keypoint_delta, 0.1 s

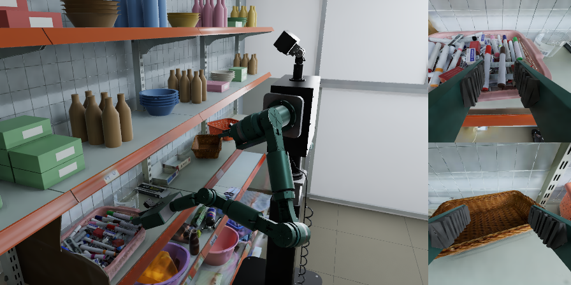R 54 654 1955, -89 33 31, 34 3 94, 80. L -270 649 981, -81 49 33, 38 1 93, 36. Camera 779, 0 34 94, 100 0 0

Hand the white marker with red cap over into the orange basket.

R500500500500500500500500500 L497499496499502496502502504
